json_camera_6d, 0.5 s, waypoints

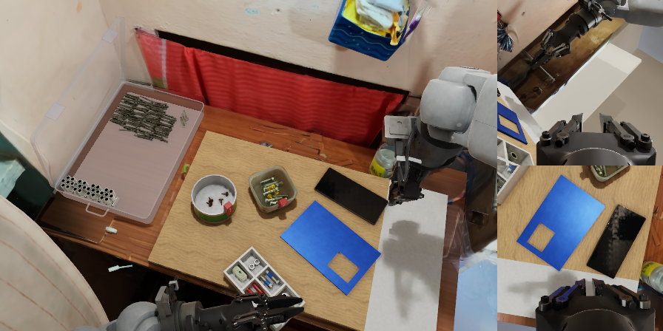R 281 70 809, 0 51 86, 12 -85 51, 13. L 82 239 703, 96 -24 -14, -7 28 -96, 27. Camera 896, 0 -51 -86
{"right": {"position": [0.281, 0.070, 0.809], "rotation": [-0.992, -0.105, 0.066, 0.124, -0.854, 0.506], "gripper": 0.013}, "left": {"position": [0.082, 0.239, 0.703], "rotation": [-0.271, -0.930, -0.248, -0.072, 0.276, -0.958], "gripper": 0.027}}

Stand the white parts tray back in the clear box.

{"right": {"position": [0.281, 0.070, 0.809], "rotation": [-0.992, -0.107, 0.066, 0.125, -0.853, 0.506], "gripper": 0.013}, "left": {"position": [0.104, 0.273, 0.730], "rotation": [0.303, -0.464, -0.833, -0.437, 0.709, -0.554], "gripper": 0.026}}
